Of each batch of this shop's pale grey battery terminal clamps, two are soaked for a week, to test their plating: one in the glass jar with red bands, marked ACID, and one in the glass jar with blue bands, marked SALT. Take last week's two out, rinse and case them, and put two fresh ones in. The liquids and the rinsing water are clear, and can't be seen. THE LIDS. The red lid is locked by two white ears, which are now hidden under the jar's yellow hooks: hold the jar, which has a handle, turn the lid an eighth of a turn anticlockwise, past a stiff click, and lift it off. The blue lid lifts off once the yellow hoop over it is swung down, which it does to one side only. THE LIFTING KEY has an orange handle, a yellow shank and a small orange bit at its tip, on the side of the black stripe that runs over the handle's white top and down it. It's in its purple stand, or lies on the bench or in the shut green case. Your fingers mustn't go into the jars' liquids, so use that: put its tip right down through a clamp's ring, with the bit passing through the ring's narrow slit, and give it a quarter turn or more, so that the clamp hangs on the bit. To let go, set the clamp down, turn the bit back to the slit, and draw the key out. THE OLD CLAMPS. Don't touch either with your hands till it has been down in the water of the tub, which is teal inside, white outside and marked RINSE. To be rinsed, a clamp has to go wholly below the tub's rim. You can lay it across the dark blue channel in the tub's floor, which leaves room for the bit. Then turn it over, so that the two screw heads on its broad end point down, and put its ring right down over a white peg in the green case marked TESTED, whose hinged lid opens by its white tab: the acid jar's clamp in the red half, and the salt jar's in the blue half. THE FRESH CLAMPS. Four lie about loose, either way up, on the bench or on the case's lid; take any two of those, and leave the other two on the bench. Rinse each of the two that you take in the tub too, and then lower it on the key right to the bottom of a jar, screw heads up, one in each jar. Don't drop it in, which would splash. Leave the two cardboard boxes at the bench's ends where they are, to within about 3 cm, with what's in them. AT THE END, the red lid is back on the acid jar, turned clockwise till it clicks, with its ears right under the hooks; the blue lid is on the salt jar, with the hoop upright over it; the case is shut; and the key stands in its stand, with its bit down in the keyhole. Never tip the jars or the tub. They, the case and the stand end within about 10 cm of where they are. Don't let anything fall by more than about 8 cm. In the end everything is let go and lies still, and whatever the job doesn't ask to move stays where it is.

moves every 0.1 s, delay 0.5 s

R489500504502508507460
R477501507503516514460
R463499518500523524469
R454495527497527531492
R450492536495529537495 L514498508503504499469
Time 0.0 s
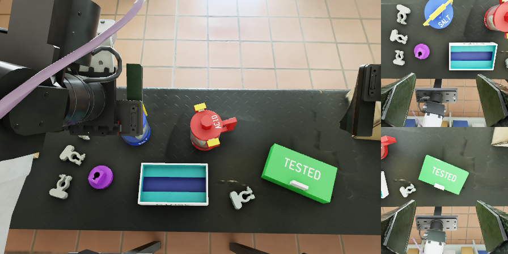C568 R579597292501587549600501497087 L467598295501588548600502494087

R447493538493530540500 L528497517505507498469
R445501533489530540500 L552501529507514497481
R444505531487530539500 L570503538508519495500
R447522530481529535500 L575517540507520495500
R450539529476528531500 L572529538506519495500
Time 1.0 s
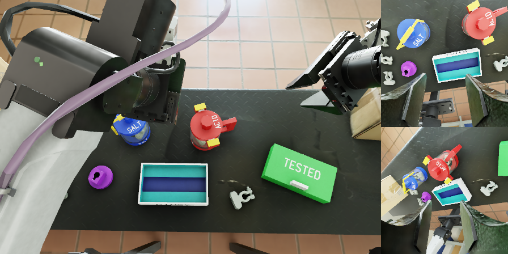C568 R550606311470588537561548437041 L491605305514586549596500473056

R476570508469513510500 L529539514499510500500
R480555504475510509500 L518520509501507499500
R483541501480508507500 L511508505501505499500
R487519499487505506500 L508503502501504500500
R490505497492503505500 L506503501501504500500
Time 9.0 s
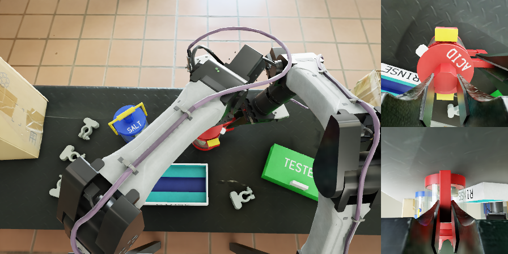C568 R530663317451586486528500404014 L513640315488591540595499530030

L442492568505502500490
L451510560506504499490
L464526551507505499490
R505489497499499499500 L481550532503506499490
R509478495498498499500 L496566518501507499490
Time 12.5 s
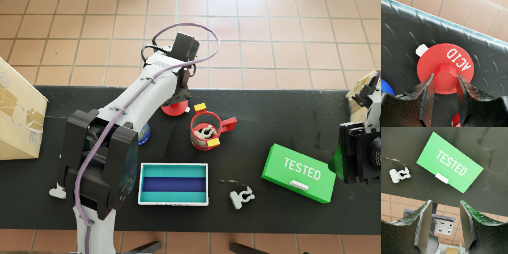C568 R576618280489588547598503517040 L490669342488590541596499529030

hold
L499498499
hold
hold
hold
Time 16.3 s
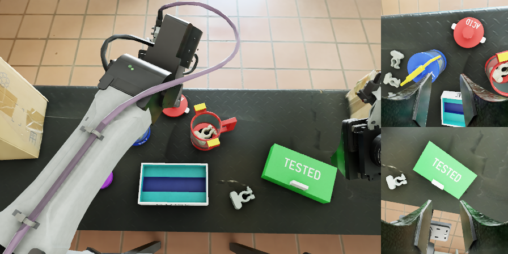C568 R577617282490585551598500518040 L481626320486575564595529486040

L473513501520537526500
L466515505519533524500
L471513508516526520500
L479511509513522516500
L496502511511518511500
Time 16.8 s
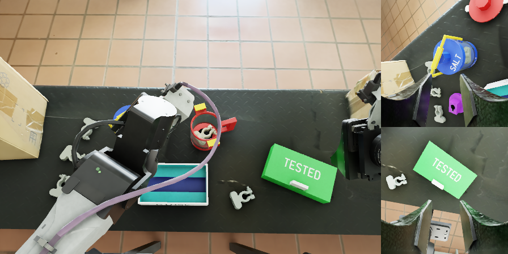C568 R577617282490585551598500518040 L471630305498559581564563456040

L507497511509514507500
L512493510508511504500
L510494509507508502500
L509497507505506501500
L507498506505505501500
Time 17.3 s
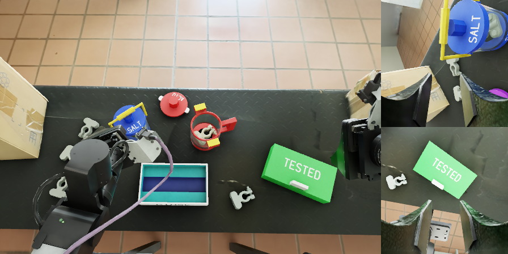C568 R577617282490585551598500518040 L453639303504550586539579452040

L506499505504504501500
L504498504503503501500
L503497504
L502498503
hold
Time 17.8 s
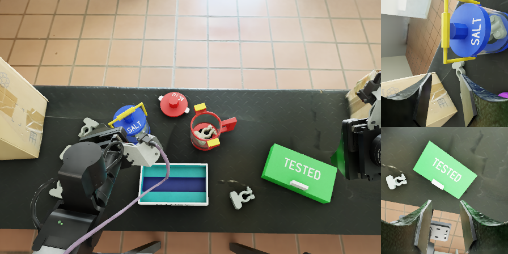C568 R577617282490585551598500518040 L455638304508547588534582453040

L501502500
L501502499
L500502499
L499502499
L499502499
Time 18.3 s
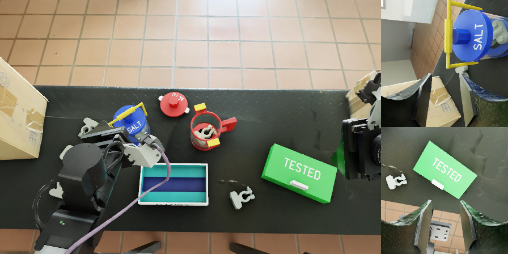C568 R577617282490585551598500518040 L456637306510544589532583455040

L499502499
L499502499
L499502499
L499502499
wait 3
L501504508500500499500
L502506516
L503506520
L502501520504499499500
L502494519506499498500
L501492518506499498500
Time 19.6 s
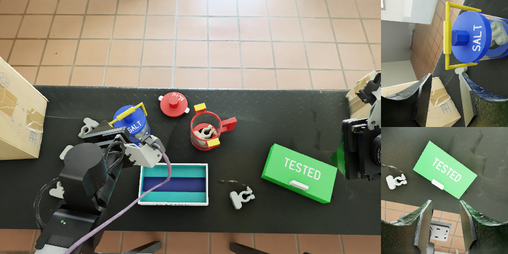C568 R577617282490586551598501518040 L456638306511545588531583454040

L501493513505499498500
L500490510505499498500
L500490507504499499500
L499490506503499499500
L499490505503499499500
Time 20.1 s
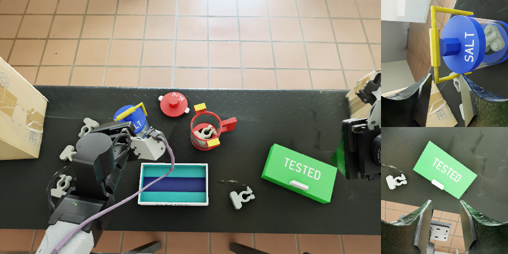C568 R577617282490586551598501518040 L457645311510549587531581450040

L500490505503500498500
L500490505503500499500
L500491505503499499500
L501491505503500499500
L500492504
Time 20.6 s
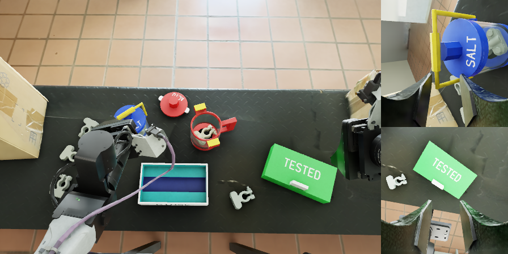C568 R577617282490586551598501518040 L457645312510548587531582452040

L499495503
L501498501
hold
hold
hold
L500500500500500500466
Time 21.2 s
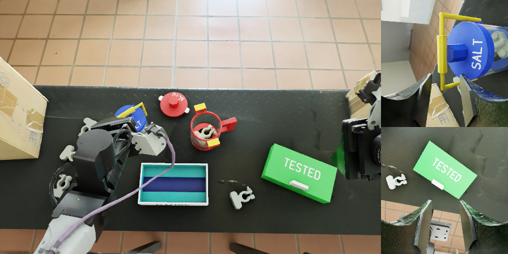C568 R577617282490586551598501518040 L457642313511545589532583454040

L500500500500500500466
L500500500500500500482
hold
hold
hold
L500506499493501496507
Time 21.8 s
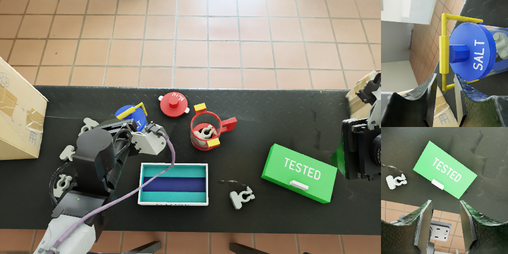C568 R577617282490586551598501518040 L457642313511545589532583454006

L501511498486502492500
L498509502483502489500
L497508504482501487500
L496506505484501489500
L495503505487500490500
L498502502492500494500
L500502499495500496500
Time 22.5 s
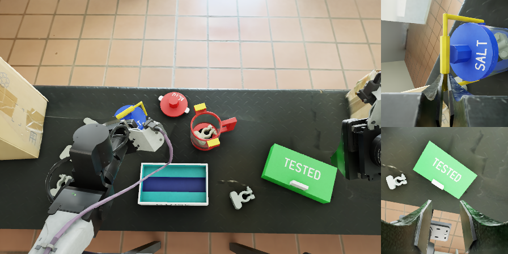C568 R577617282490586551598501518040 L456642315513551585536578448006

L501501498498500498500
L500501498
hold
hold
hold
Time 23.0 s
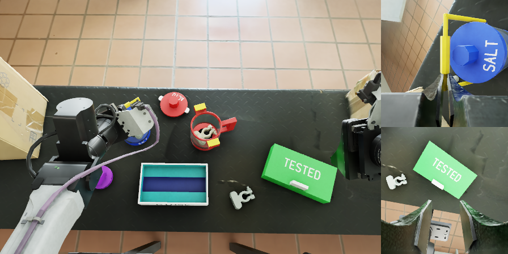C568 R577617282490586551598501518040 L454643317518560578544565439006

hold
L502506497491502494500
L503511495483502489500
L500512498478502485500
L499513499477502484500
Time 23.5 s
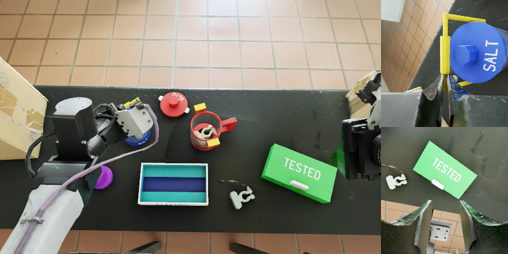C568 R577617282490586551598501518040 L454643317519561577545565438006

L499513498476502483500
L499513498476502483500
L499514497476502482500
L500514496476502482500
L501514495476502482500
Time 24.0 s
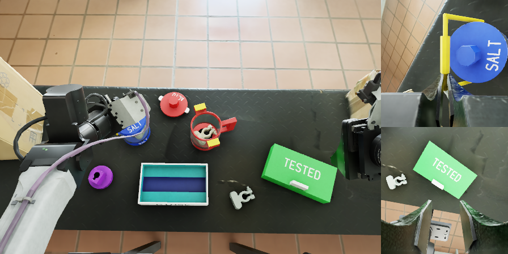C568 R577617282490586551598501518040 L453644319527570566552548429006

L501513494476502482500
L501513495477502483500
L500513495478502483500
L499513497481502485500
L498513499484503487500
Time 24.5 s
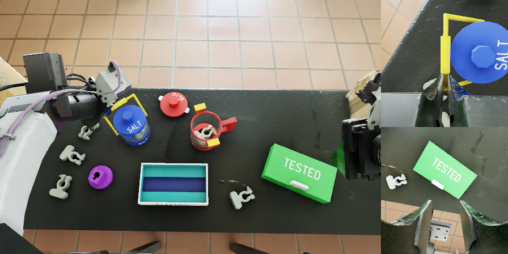C568 R577617282490586551598501518040 L450647323543579545559513420006

L501510497490503491500
L502507493494503494500
L503505491497503497500
L503505492498503497500
L503505492497503497500
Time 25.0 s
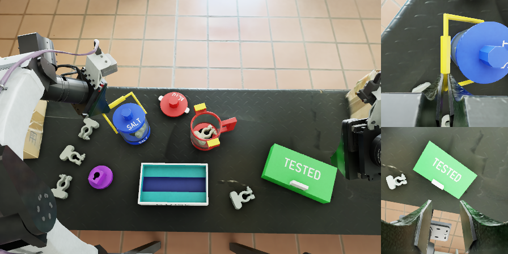C568 R577617282490586551598501518040 L448651327557578526560482422006

L503505492497503497500
L503505493497502498500
L503504494497501498500
L503504494497501499500
L503504494497501499500
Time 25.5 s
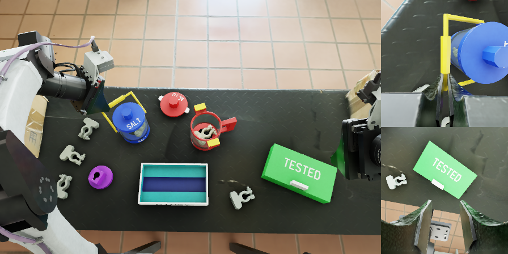C568 R577617282490586551598501518040 L447652327559577523559478422006

L503504494497501499500
L502503495497501499500
L502503495497500500500
L502503494
L502503495
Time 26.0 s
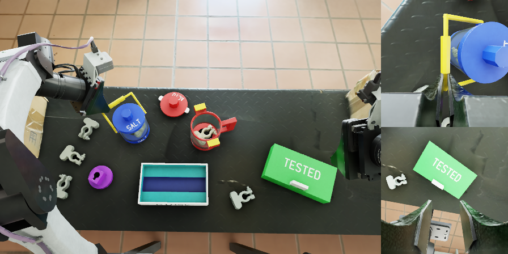C568 R577617282490586551598501518040 L448652327561576523558478421006

L501503495
L501503495
L500503495
L500503495
L500503495
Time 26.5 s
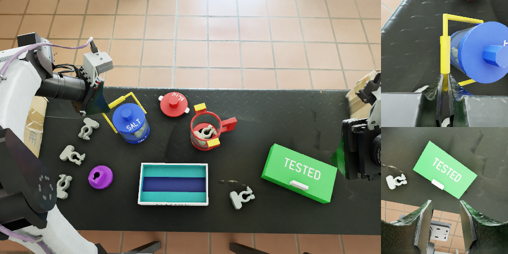C568 R577617282490586551598501518040 L447652327561576523557477421006

L500502495
L500502495
L500502496
L501501497
L501500498
L501499498
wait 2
L501499499499500500522
L501499499499500500522
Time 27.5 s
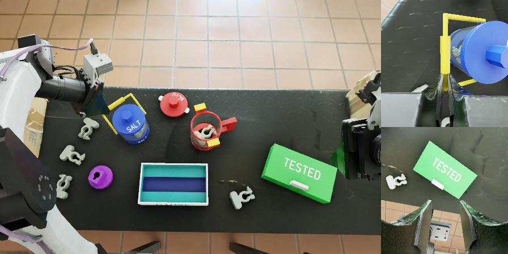C568 R577617282490586551598501518040 L447653326561576522558476422006

L501498501501500499514
L499497509505501500500
L499497510505501500500
L499497510505500500500
L500488510503500500500
L501479510502500499500
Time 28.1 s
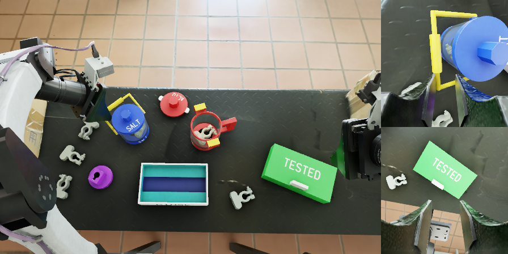C568 R577617282490586551598501518040 L448654323561577518558472423028

L501469514
L501466516502500499500
L500467508500499504500
L500469500498498508500
L505460489499498518500
L508447483501498526500
L519452480501501533500
L527460480501503537500
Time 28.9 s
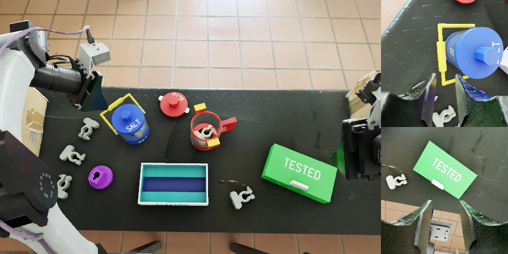C568 R577617282490586551598501518040 L447643329560577522558477422028

L524490481498502532524
L516515485495501527524
L498526489495497519514
L487525495499495513500
L486514504503495508500
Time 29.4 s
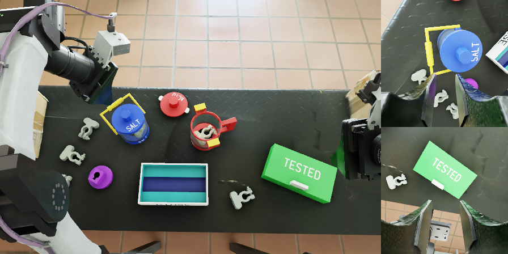C568 R577618282490586551598501518040 L458631323538591516557491419028

L489502511507497506500
L491493514509498504500
L491492513508498503500
L492492511508498503500
L492492511507498502500
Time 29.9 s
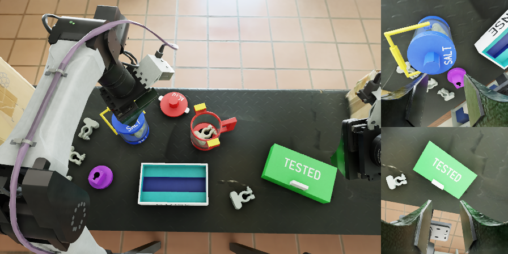C568 R577618282490586551598501518040 L465641314518598501556491417051

L494492509507498502500
L496493506505499501500
L497494504504499501500
L498497501
hold
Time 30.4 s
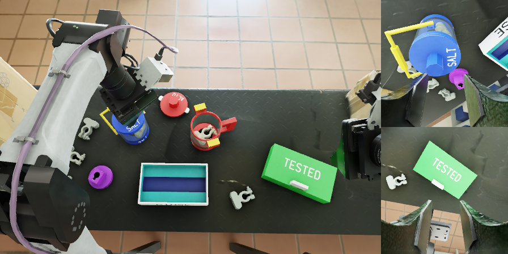C568 R577618282490586551598501518040 L464641316516599505556495418051

L499502499
hold
hold
hold
hold
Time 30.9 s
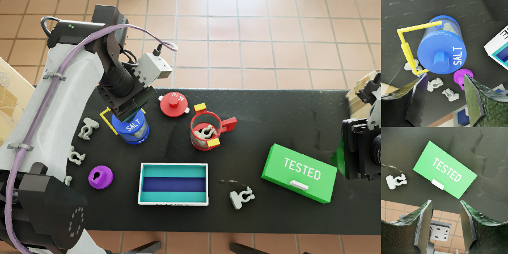C568 R577618282490586551598501518040 L463639317515598510557499418051

hold
L499508503500498500500
L498515507501495500500
L497519507501495500500
L498519507501495500500
L499518505500497500500
L500517504
L500512503
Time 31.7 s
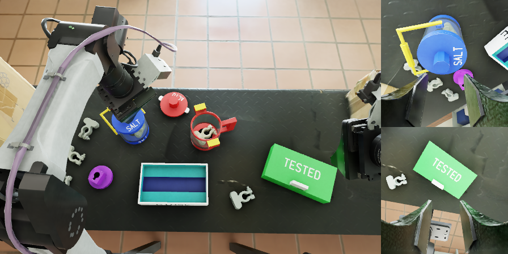C568 R577618282490586551598501518040 L463641317515598509558499419051

L500509503
L500505503
L500505502
L500504501
L500504501
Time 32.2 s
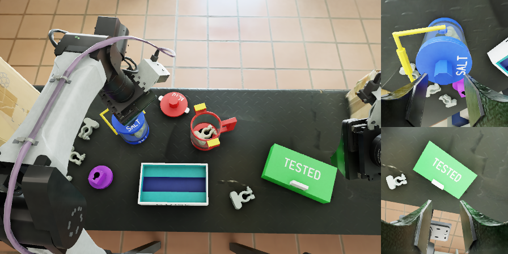C568 R577618282490586551598501518040 L462647318515598510562499421051

L500504500
L500504500
L500504500
L500504500
L500504500
L500504500
L500504500
L500503500
L500502500
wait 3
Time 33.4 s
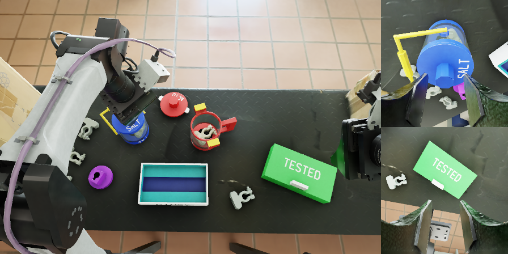C568 R577618282490586551598501518040 L462648319515598511562499421051

L500500500500500500460
L500500500500500500460
L500500500500500500465
L500500500500500500477
L500500500500500500477
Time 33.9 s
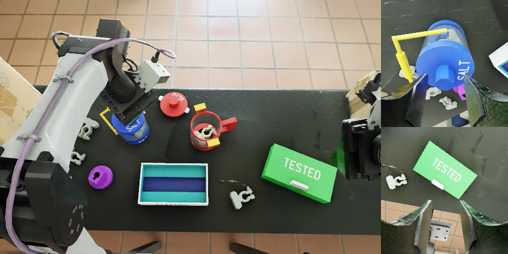C568 R577618282490586551598501518040 L462648318515598510562499421051

L500499500500500500477
L500491497498500501490
L499482493497500501490
L499472496
L500464496499500500490
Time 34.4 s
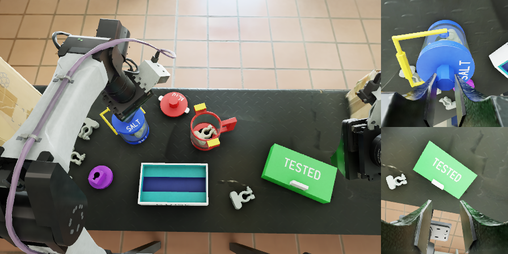C568 R577618282490586551598501518040 L462648319515598510562499421024

L495462502502502500490
L490464505503503500490
L473466516507503501490
L458467526511504502490
L444476538513504503490
L438484546515504504490
L445511542508504503490
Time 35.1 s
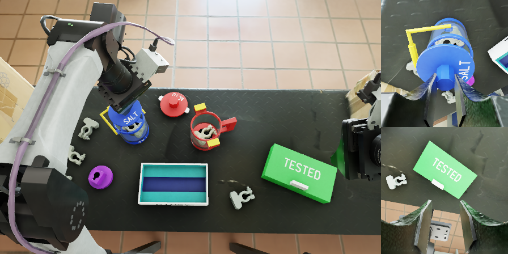C568 R577618282490586551598501518040 L460637322514598515563502422024

L454532536501505502490
L474553529495506499490
L488563523491506498490
L499557518493506497490
L502547518496505497490
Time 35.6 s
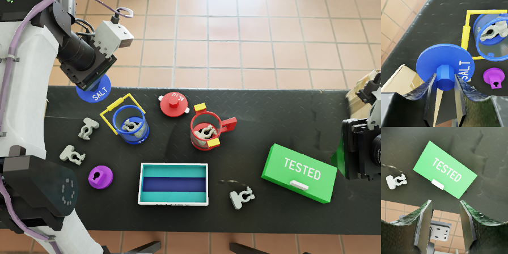C568 R577618282490586551598501518040 L436634336510596525566513426024

L503530515501505498490
L503521513504504498490
L505514509504504498490
L506515504502504498490
L506508504502504498490
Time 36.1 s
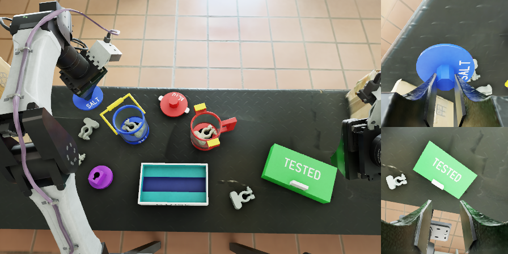C568 R577618282490586551598501518040 L430662340512599508565499424024

L506504504503504498490
L506500504503504498490
L506498503502504498490
L506498502502504498490
L506498502502504498490
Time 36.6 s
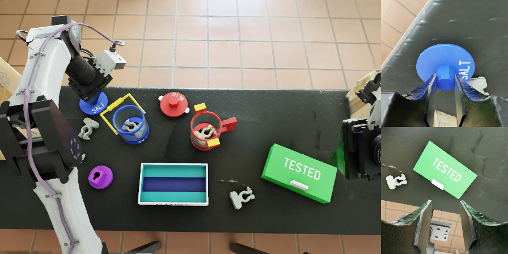C568 R577618282490586551598501518040 L429669341511599509565499424024

L506498502501503498490
L506498502501502498490
L505498501501502498490
R493508499499502499540 L505498502501502498520
R486517498498504498540 L505498501501501498520
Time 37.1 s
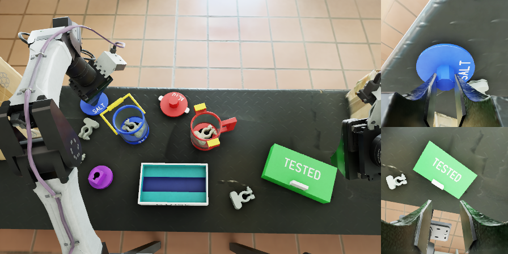C568 R577618282490586551598501518040 L429669342511599509564500423024

R468534493495502497529 L504486498500500498518
R455542490494501497506 L502473495498500500500
R447547489494499496500 L502455495501497500500
R445549490495500497500 L502442495504495500500
R446551491495500496500 L506430476506490498500
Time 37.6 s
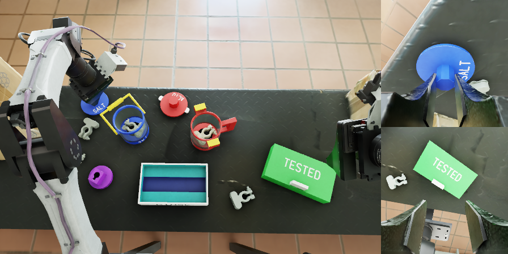C568 R575620282490587548598502518079 L430670342514599510563499422042

R445552492495500497500 L509416459508485497500
R452550496496500497500 L510405449511482496500
R459548498497500497500 L510405449513479495500
R477540501499503497500 L510417447513477494500
R490535502501504497500 L509431442511474492500
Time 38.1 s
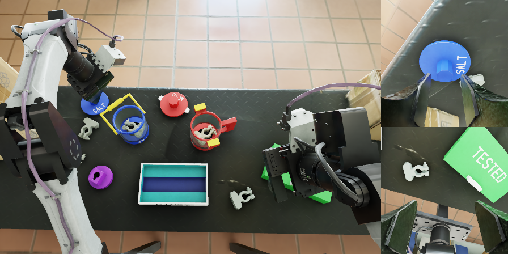C568 R550641273487594532595503531084 L432661342516598512564500423043

R499522503502504498500 L510450431508471490500
R501512505503503499500 L512460425508469489500
R500504506504502499500 L514479421506469489500
R501503504503501499500 L513491425507470490500
R503504502502501498500 L509499444506475492500
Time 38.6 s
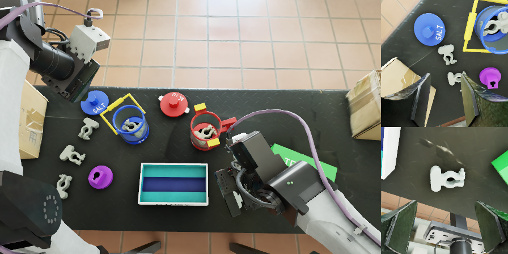C568 R536660268489597520593503536084 L437626323517592535577509437043

R504504501501501497500 L504501462505480494500
R503503501 L499498486505486496500
R502501501 L496498498503490498500
L495495505503492499500
L495494506504494500500
